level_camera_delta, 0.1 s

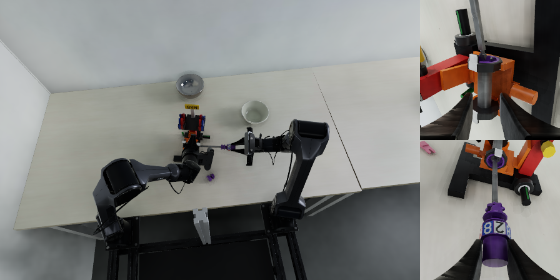R 94 940 467, -85 50 18, 5 -26 96, 22. L -97 914 452, -8 69 72, -21 69 -69, 25. Camera 998, -1 88 47, 100 1 0

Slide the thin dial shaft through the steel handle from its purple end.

R500500500500500500478 L499508510500500500499
